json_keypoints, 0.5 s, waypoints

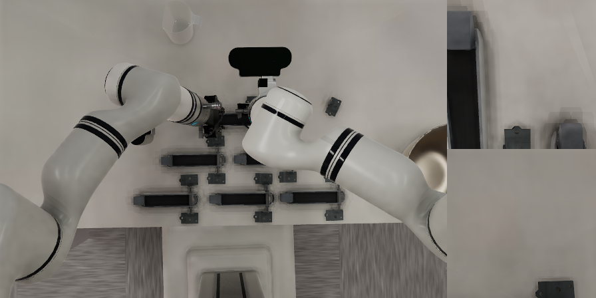R 405 -59 36, 21 -3 -98, 0 -100 3, 30. L 382 25 21, 0 -31 -95, 100 0 0, 30. Camera 295 20 720, 3 0 -100, -2 -100 0
{"right": {"points": [380.3, -56.0, 153.8, 405.2, -34.3, 35.7, 405.1, -84.4, 37.1]}, "left": {"points": [381.8, 62.1, 135.3, 406.7, 25.3, 21.0, 356.6, 25.4, 21.1]}}

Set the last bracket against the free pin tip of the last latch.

{"right": {"points": [384.4, -141.9, 190.5, 393.3, -117.5, 70.6, 414.1, -164.1, 73.5]}, "left": {"points": [381.8, 62.3, 135.3, 391.6, 25.6, 21.1, 371.6, 25.6, 21.1]}}
